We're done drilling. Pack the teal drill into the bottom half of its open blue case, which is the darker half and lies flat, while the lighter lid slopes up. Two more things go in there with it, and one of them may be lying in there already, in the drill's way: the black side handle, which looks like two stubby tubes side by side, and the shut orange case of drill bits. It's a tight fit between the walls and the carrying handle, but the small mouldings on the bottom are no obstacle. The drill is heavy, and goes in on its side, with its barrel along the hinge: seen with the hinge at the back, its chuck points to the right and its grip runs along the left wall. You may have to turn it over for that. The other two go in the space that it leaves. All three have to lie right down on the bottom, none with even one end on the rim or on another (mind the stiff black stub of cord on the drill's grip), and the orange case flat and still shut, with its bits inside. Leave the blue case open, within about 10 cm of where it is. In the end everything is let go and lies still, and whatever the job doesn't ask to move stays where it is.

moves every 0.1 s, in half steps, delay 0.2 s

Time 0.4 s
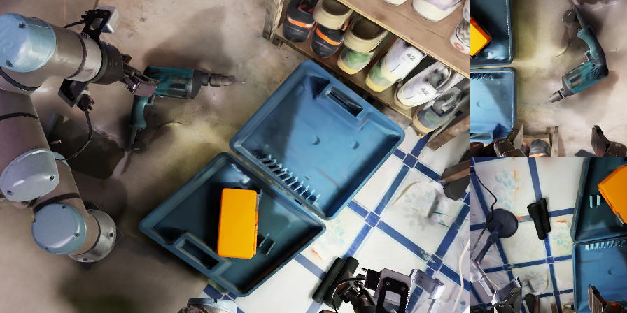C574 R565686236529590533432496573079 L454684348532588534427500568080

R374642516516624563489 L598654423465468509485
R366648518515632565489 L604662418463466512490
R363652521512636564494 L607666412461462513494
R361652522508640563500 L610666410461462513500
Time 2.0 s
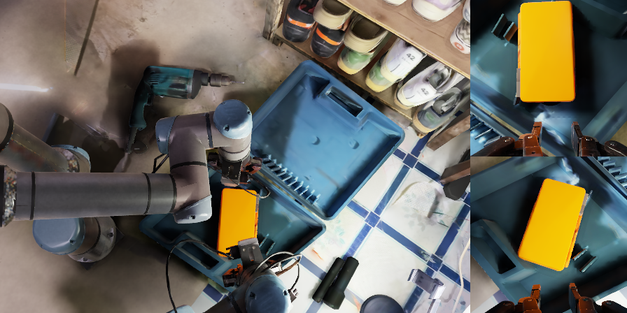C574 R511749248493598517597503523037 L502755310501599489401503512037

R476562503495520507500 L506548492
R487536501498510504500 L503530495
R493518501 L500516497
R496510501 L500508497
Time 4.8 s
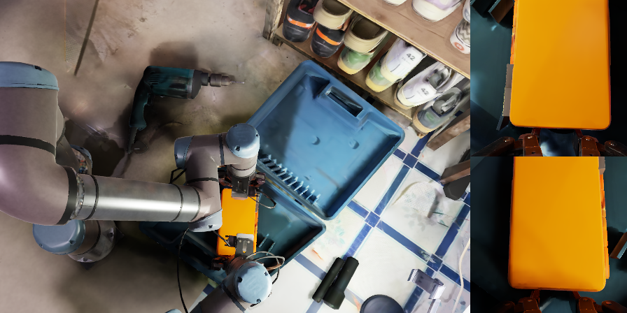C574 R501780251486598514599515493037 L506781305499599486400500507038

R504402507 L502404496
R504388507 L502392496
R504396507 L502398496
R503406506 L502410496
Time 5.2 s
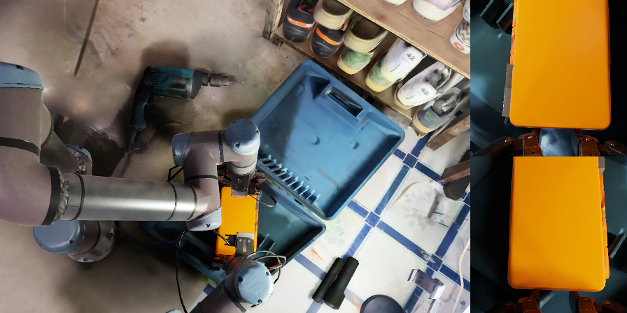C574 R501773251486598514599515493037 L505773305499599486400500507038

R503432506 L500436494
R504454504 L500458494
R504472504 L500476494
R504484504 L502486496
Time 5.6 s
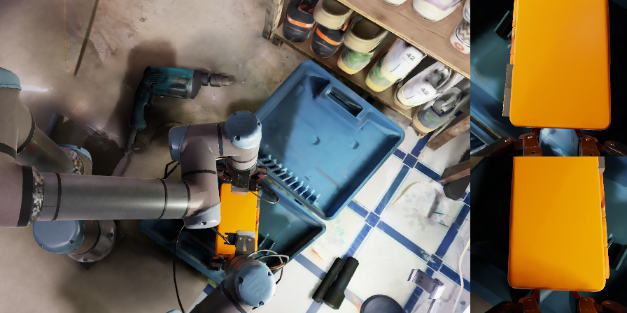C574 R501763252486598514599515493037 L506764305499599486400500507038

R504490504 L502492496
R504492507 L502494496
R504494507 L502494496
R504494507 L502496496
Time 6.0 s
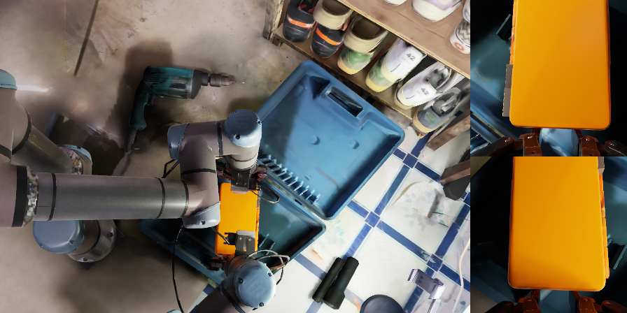C574 R501760251486598514599515493037 L505761305499599486400500507038

R498486507503494497500 L485486498499494499500
R492478509503488497500 L466478501499488499500
R481460517503470497500 L423462507499470499500
R468444524501456499500 L383450513500456500500
R458434540501434499500 L336438518500436500500
R449428554501418499500 L301432520499420501500
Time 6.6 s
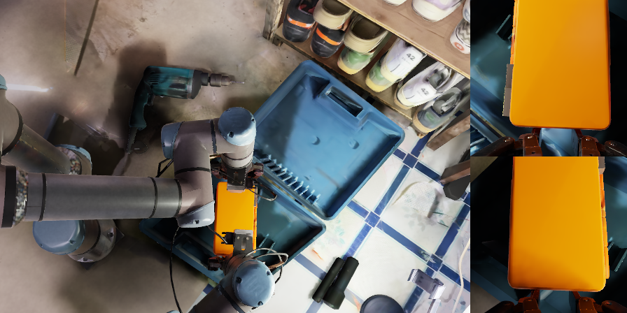C574 R500758252486598513599514498037 L502759306500599486400500502038

R449434575503406500500 L284440519497406500500
R451442592503398500500 L277450517497398500500
R458456612503394500500 L287464514499394499500
R465468628503392500500 L301476512499392499500
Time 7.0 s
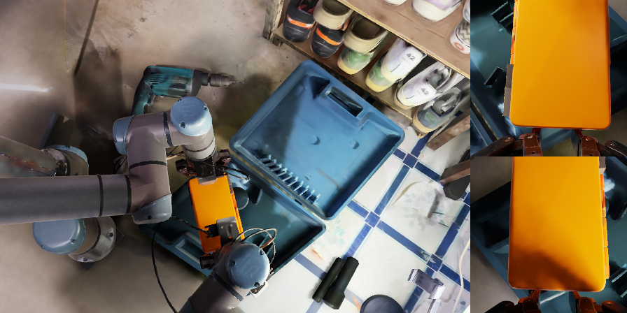C574 R495752256483598509596514523037 L483752308503599487403500477038

R472482646503390500500 L324488510499392499500
R477492660503390500500 L344496508499390499500
R483504676501390501500 L369506507499390499500
R488512688503390503500 L391512507499390499500
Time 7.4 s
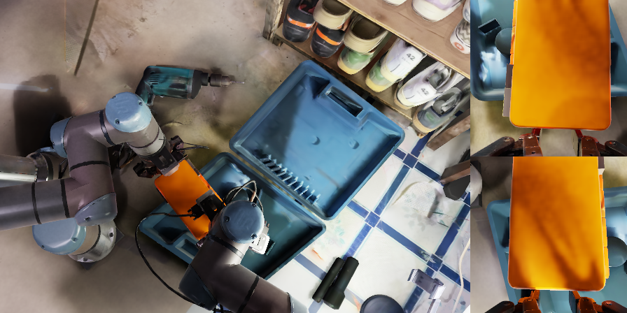C574 R490747271481598500573514566037 L455747311509599490426500433038

R490522699503390503500 L417520510500390497500
R491530709503388503500 L440526511500390497500
R492538716501388501500 L468534515500390497500
R493546723500388503500 L490540519500390497500
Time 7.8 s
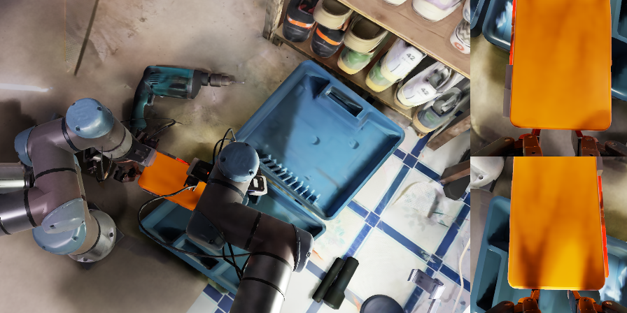C574 R490747289483598493542514590037 L441749312511599495459500409038

R495558728500388503500 L518550527500390497500
R496568729500390503500 L539558532502392496500
R496584726500390503500 L563574540502392496500
R496598724499392501500 L580586547502394496500
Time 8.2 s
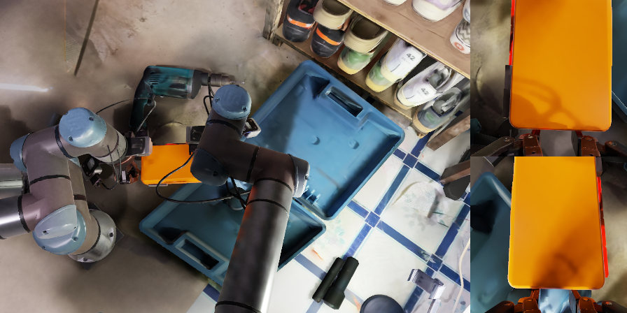C574 R491752319488598485491514599037 L437754314512599501510500400038

R493612699499404501500 L585598547502406496500
R493620675499414501500 L588608547502416496500
R490618630499436501500 L573604539503436497500
R489612593499452501500 L558600531503454497500
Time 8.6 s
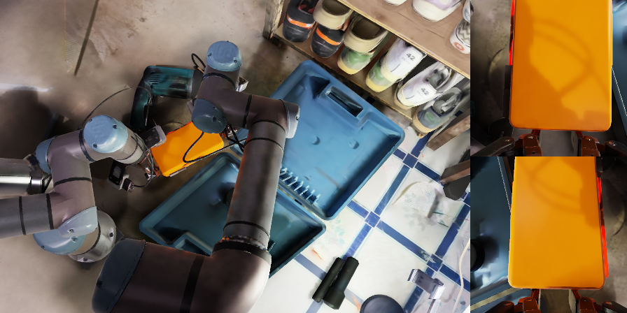C574 R492762346496598482450514586037 L445765319511599506551500414038

R491592556499470501500 L537582520501472499500
R491576532499482501500 L523564514501484499500
R492556515499490501500 L515544508500492497500
R493540507 L510530505
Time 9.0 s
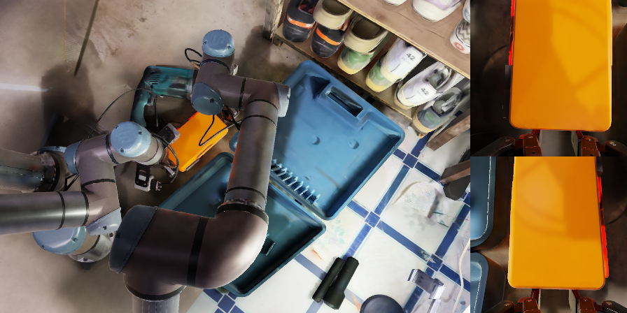C574 R492775359500598481433514573037 L452777322509599509568501427038

R494524503 L507516505
R493516501 L505508503
R494510500 L505502503
R493506498 L505498503
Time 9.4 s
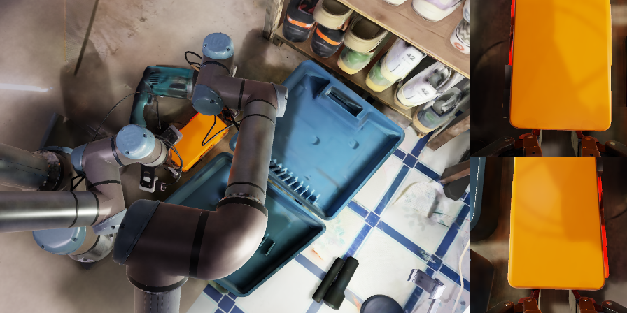C574 R492780360500598481431514571037 L453782323509599509570500429038

R493504498 L505498503
R493504498 L505496503
R493504498 L504496502
R493504498 L504496502
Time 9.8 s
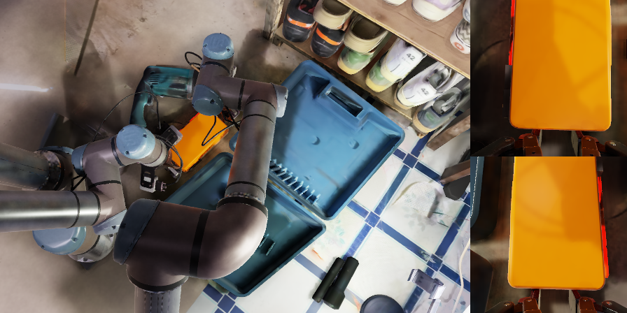C574 R492781361500598481430514570037 L453782323509599509570500429038

R494504500 L503496500
R496502501 L501496499
R501494504 L499488496
R505486509 L495482494
R508460512 L492458491
R512434513 L488438489
R522398510 L492410494503506500500
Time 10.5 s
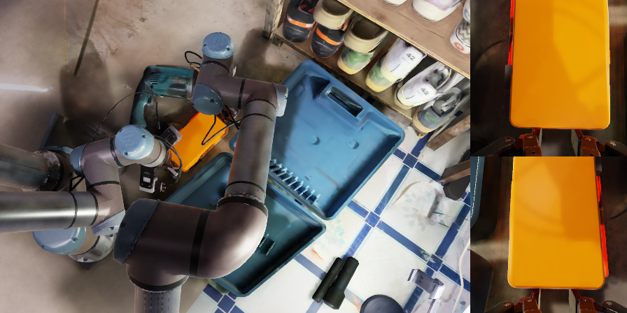C574 R492780361500598481430514570037 L453781322510599509570500429038

R529366506500502500500 L497388500504514502500
R554340494500508500500 L505390514508538506526
R575326481500512500500 L513398526511562509526
R602322467501516499500 L523422544515592516526
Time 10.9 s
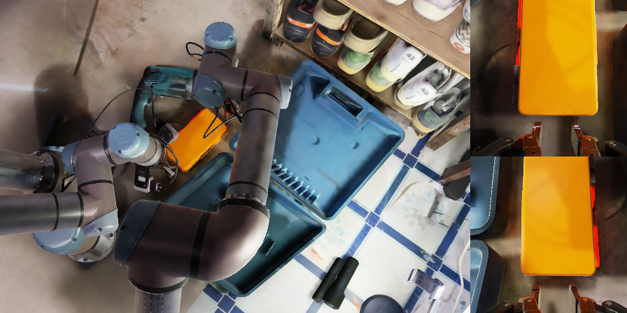C574 R494770362499598480430514570037 L451772321510599510569500427038

R621320458501520499500 L534444558517616519526
R634320452501522499500 L540460569520632525518
R642318448501522499500 L545472575520642528500
R645318446500524500500 L548478578520646531500
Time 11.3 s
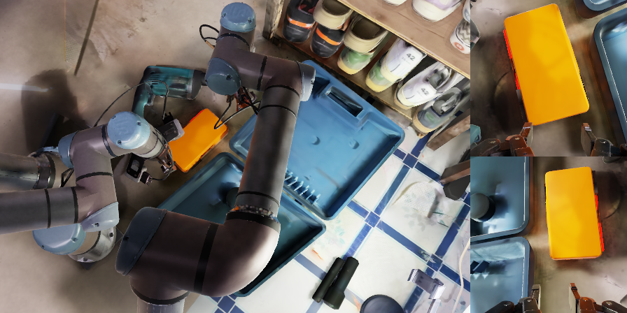C574 R505750359498598480435514575037 L454762326508599512541508409062

R645316446500524500500 L549480579518648532500
R637324447500522500500 L549480582517650533500
R630332450500522500500 L549480582515650535500
R606362459501518499500 L551480584515650538500
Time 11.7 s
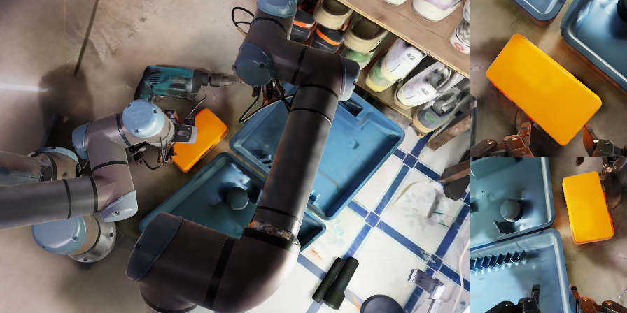C574 R522729353496598480443514581037 L459760335504599517480517403064

R585388466501514499500 L551480584513650539500
R557426476501510499500 L551480584512650540500
R535456485 L552480585510648542500
R520478493 L552480585510648544500
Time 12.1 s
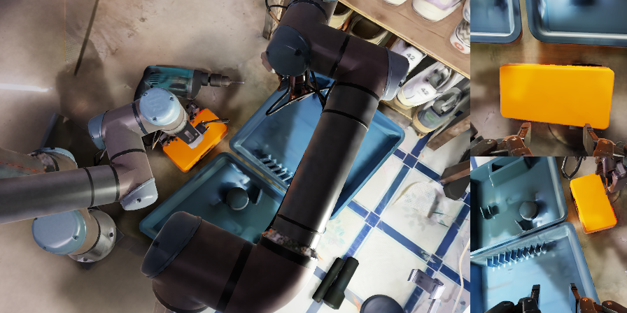C574 R534713348495598481449514585037 L464758343501598521431516429064

R510490496 L552480585509648546500
R506496500 L551480586509648549500
L551480586507646550500
L551480586506646551500
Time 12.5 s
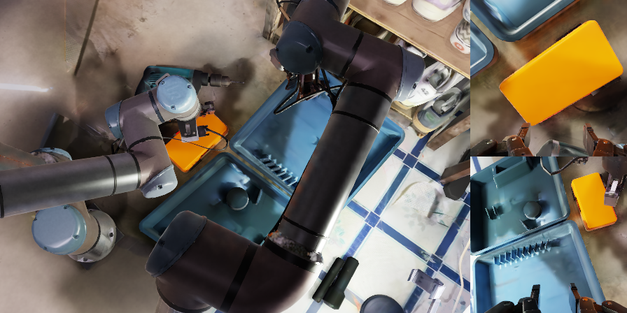C574 R538707346495598481451514586037 L471756354498597526400500492064

L551480586504646553500
L552480588503644557500
L552478588501644558500
L552482588501640558500
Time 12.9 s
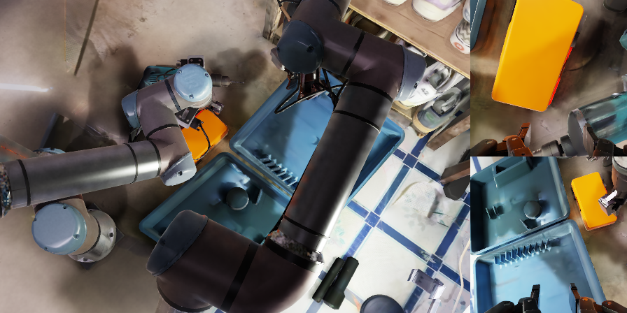C574 R539707346495598481451514586037 L477753364495595531416479550064

L551484586501636558500
L541502582500618551500
L534518577499600544500
L520538568500570530500
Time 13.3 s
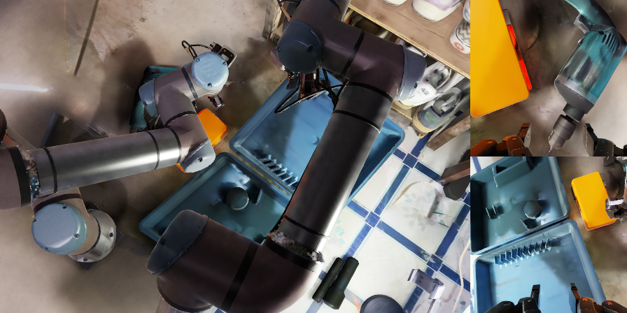C574 R539707346495598481451514586037 L483752373492593535458465584064

L510554559500546521500
L503554545501526513500
L498550534501512507500
L499534523500506503500
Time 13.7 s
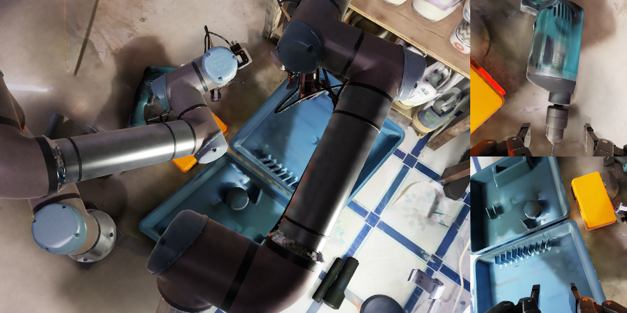C574 R539707346495598481451514586037 L487756382490592538500462592064

L498522515
L497512508
L498506504
hold
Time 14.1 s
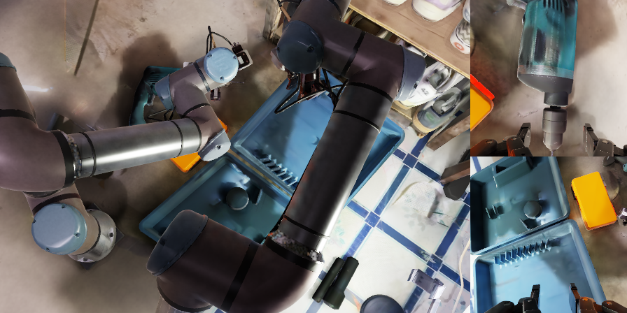C574 R539707346495598481451514586037 L487760385490592538504462592064

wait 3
L500504503
L498510504
L498522510
L496534514
L495544518
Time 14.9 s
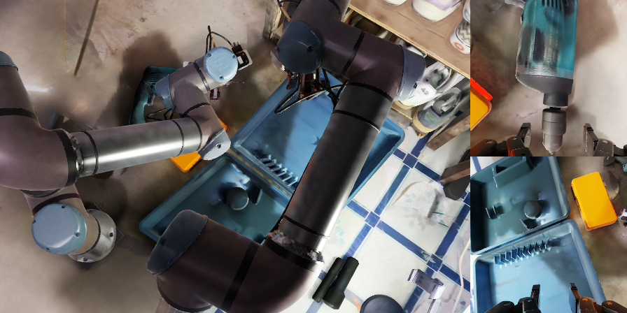C574 R539707346495598481451514586037 L486761386490592538505462592064

L495552521
L495556521
L495558521
L493560522
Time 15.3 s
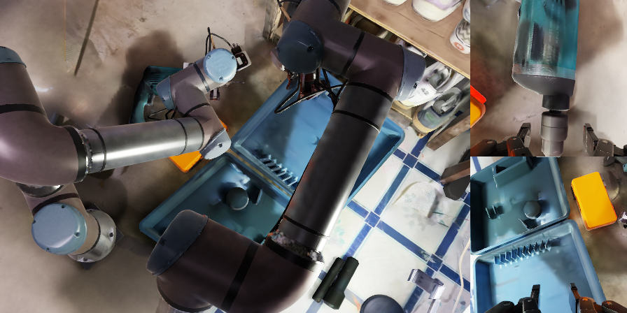C574 R539707346495598481451514586037 L486766388490592538505462592064

L493560522
L493558522
L495556521
L496548520
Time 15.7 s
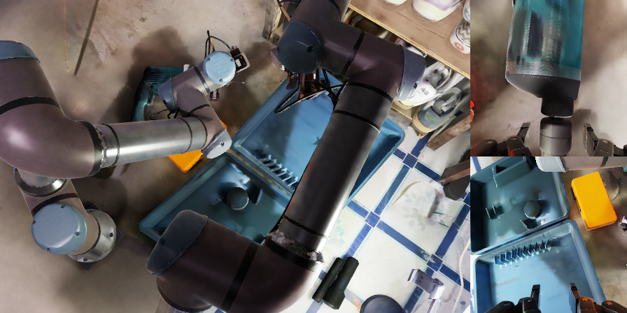C574 R539707346495598481451514586037 L485773391490592538505462592064

L498540515
L498526510
L500516506
L500508503
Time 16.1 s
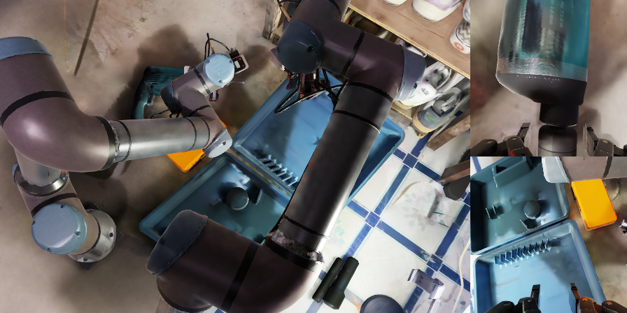C574 R539707346495598481451514586037 L484779393490592538505462592064

L500504503
hold
hold
hold
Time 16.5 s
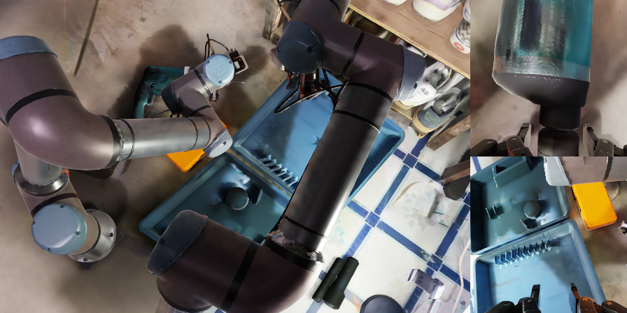C574 R539707346495598481451514586037 L484781394490592538505462592064

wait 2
L501498499501500501460
L501498499501500501460
L501498499501500501460
hold
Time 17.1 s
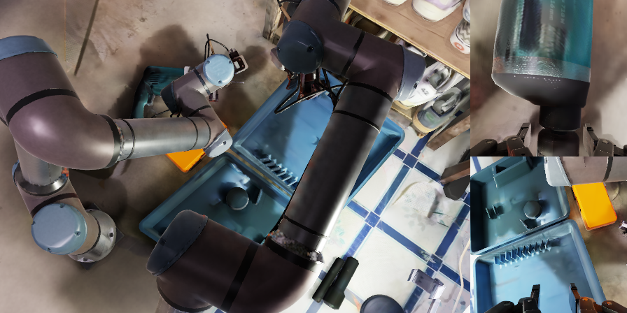C574 R539707346495598481451514586037 L484781394490592538505462592064

L500498500501500499460
L500500500501500499460
L500490500497500494460
L497482500493500490460
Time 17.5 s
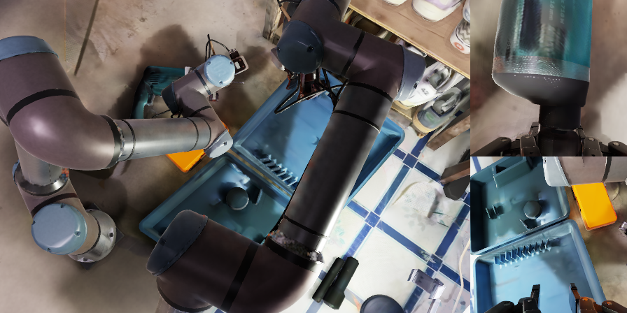C574 R539707346495598481451514586037 L484781394489592539505462592043

L492454500484498479490
L484430501478496469490
L473402506471496459490
L461382511467494451490
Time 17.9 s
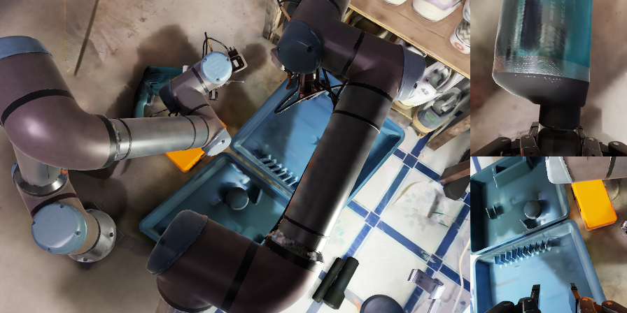C574 R539707346495598481451514586037 L484780394492592537504463593043

L448370517469492450490
L438364521470492449490
L427364523476490449490
L417366524480490451490
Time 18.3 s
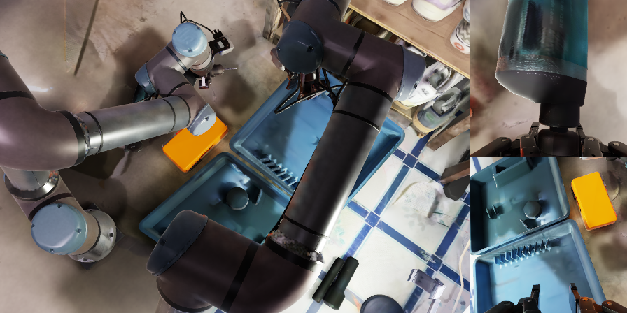C574 R539707346495598481451514586037 L480767394509597524495476597043

L407372522486490451490
L398378519489492451490
L390386512493492447490
L383394508496494442490
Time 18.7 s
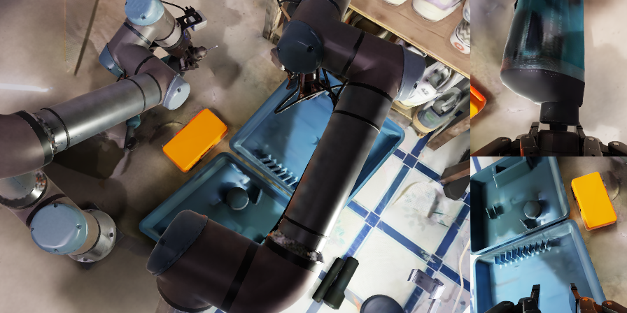C574 R539707346495598481451514586037 L470751397528595516487487598043

L378400499502496436490
L376404493507496432490
L374406482512498433490
L373408472518498433490
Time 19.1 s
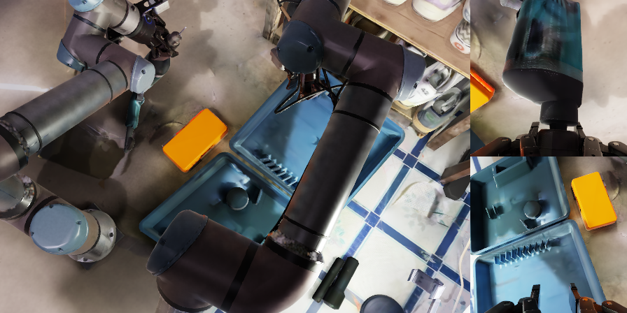C574 R539707346495598481451514586037 L457738398549586515482493598043

L378408459523500436490
L382406450527502441490
L393398440531504445490
L403390434534504451490
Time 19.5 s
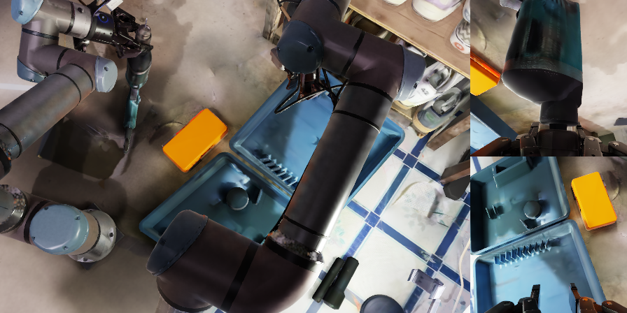C574 R539707346495598481451514586037 L442727396570568520479493597043

L420376438533504459490
L435368443532504466490
L454362455524504476490
L471358467518504484490
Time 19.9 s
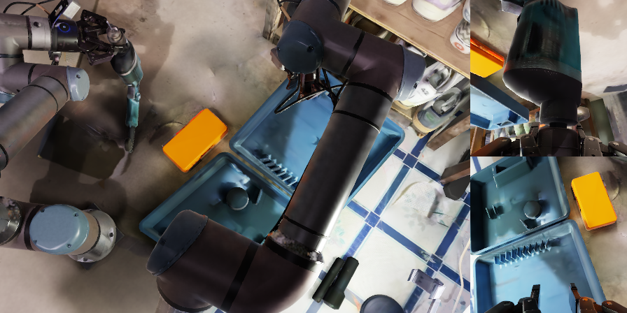C574 R539707346495598481451514586037 L430715389583549526478486596043

L483378478512502489490
L491394487507502493490
L495426494504502496490
L497450497
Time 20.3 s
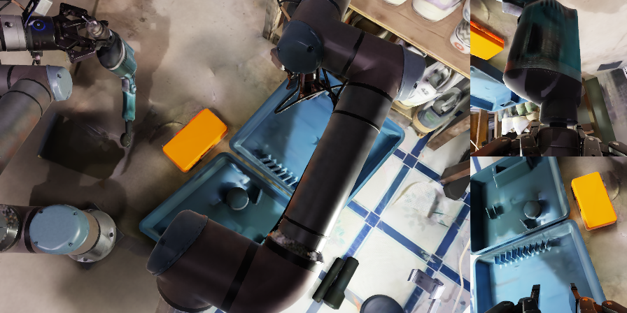C574 R539707346495598481451514586037 L426700384587541529478480595043

L499470499
L499480499
L499486499
L500488500
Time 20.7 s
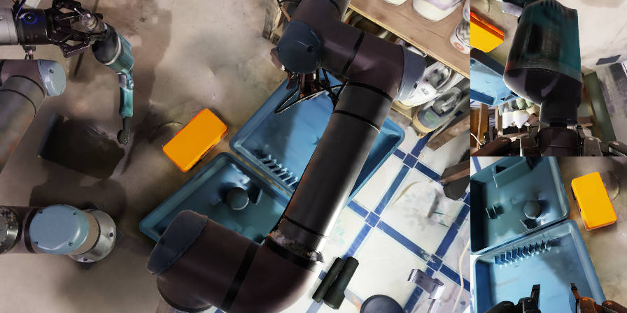C574 R539707346495598481451514586037 L426694384587540529478480595043

L500490500
L500494500
hold
hold
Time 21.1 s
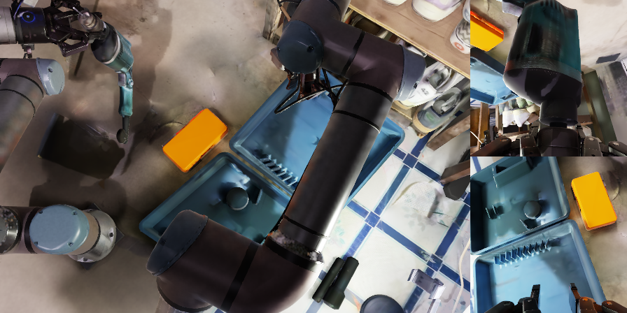C574 R539707346495598481451514586037 L425693384587539529478479595043

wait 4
R504494483 L506492489
R506490468500504500500 L513482478500504500490
R514476426500508500500 L528460448500510500490
R520464391500514500500 L543444422499518501490
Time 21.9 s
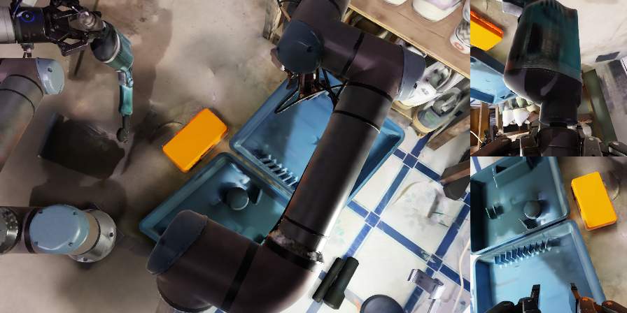C574 R539707346495598481451514586037 L426692384588539529478478595043

R528454351500520500500 L563430387500526503490
R531446322500524500500 L580420361500534503490
R534442301500528500500 L597424341500538503490
R531440289501530499500 L606432327500542503490
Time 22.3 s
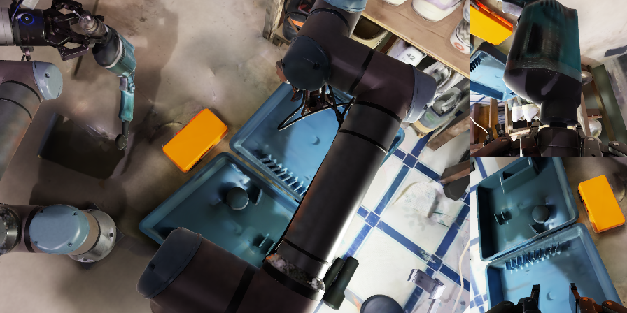C574 R541703335494598481455514588037 L430686375589539523484479596043

R530440282501530499500 L616448321500544503490
R528440279501530499500 L622464318500546503490
R525440279500530500500 L629484320500548503490
R524440278500530500500 L633498322498548504490
